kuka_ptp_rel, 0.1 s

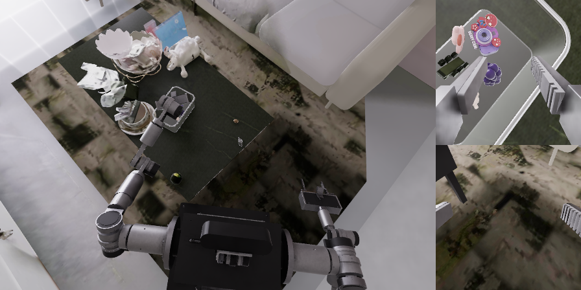R joints 65 -68 -68 -137 27 64 3, 320 -412 115, 79 -3 -61, -2 -100 2, 92. L joints -138 -89 119 -68 -12 82 -46, 685 311 128, 50 -4 -86, 28 -94 20, 39. Camera 60 49 1223, 34 2 -94, 11 -99 2

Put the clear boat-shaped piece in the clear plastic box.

L: PTP_REL {A1 0.74, A2 -1.80, A3 1.52, A4 -2.36, A5 0.97, A6 2.56, A7 -1.71}
L: GRIP(38.9)
